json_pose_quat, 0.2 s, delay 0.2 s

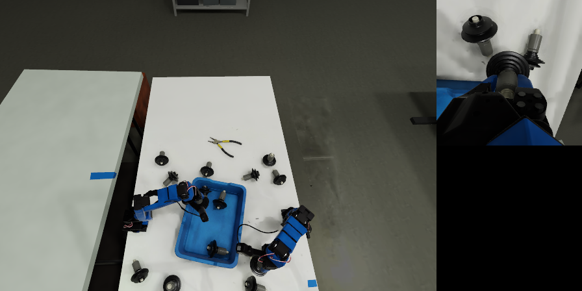R -167 -156 131, -17 16 -97, -99 -1 17, 26. L 54 69 127, 7 -23 -97, -41 88 -24, 25. Camera -183 9 954, 50 -2 -86, 1 -100 2
{"right": {"position": [-0.167, -0.156, 0.131], "rotation": [0.004, 0.702, -0.703, -0.118], "gripper": 0.026}, "left": {"position": [0.054, 0.069, 0.127], "rotation": [0.011, -0.214, 0.969, -0.119], "gripper": 0.025}}

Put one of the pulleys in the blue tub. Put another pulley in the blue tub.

{"right": {"position": [-0.137, -0.121, 0.139], "rotation": [-0.020, 0.703, -0.698, -0.137], "gripper": 0.008}, "left": {"position": [0.002, 0.073, 0.117], "rotation": [-0.011, -0.260, 0.961, -0.091], "gripper": 0.008}}
